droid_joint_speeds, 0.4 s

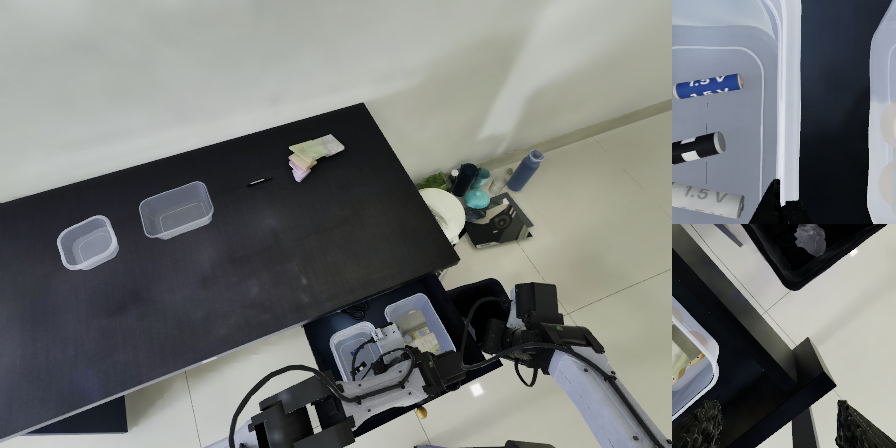R joints -6 74 38 -41 2 13, 230 -345 33, 20 -7 -98, -34 -94 0, 53. L joints -71 149 112 -54 -24 -93, 218 -115 -81, 37 15 -92, 36 -93 -1, 2. Camera 77 14 832, 49 -2 -87, -3 -100 1

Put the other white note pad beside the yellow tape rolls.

[0.00, 0.00, 0.00, 0.00, 0.00, 0.00, 0.42, 0.00, -0.01, -0.02, 0.02, 0.00, 0.01, 0.62]
